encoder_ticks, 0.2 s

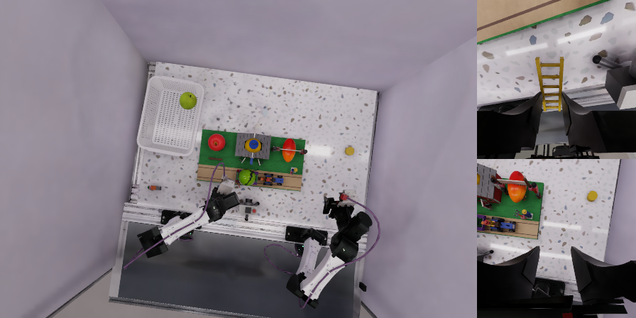R joints -28 48 62 -61 -27 -25, 207 -337 236, 74 12 -66, 15 -99 -1, 56. L joints -57 76 48 -57 -6 -43, 104 134 66, 15 -2 -99, -23 -97 -2, 35. Camera 274 52 1429, 4 1 -100, 13 -99 -1
1735,2594,2752,1348,1737,1762,56,1401,2907,2598,1398,1974,1557,35

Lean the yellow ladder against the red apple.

1735,2594,2752,1348,1737,1762,56,1426,2874,2672,1350,1954,1590,24
